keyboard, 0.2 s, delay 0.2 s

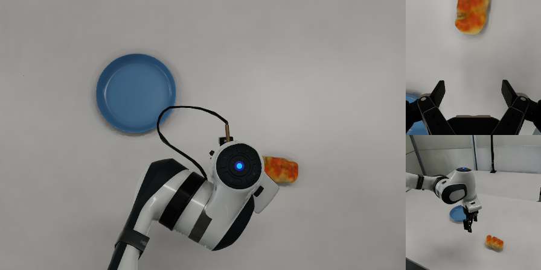R 49 1068 33, -1 100 1, 9 1 -100, 88. Camera 1195, 0 99 11, 100 0 0

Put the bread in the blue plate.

> d3 f5 s2 e3
